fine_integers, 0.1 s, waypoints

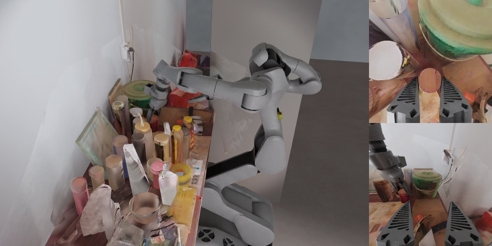R 350 -317 179, 92 -17 -36, -16 -98 7, 119. L 562 -173 90, 28 -14 -95, -47 -88 0, 73. Camera 124 1501 1234, 12 -82 -56, -99 -15 0
34966,-31692,17929,24759,-1432,16804,11867,56212,-17274,9041,29420,-7285,4696,7261

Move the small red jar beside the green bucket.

34936,-31651,17980,24770,-1429,16803,11859,56313,-17063,8389,29424,-7362,4744,6702
